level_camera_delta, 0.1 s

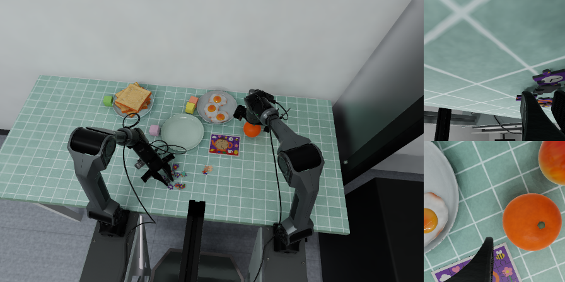R 180 878 543, 12 97 22, 88 0 -48, 99. L -153 963 330, 47 75 -47, 71 0 70, 20. Camera 979, 2 89 46, 100 -2 0

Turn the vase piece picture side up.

R500500500500500500501 L500500500500500500492
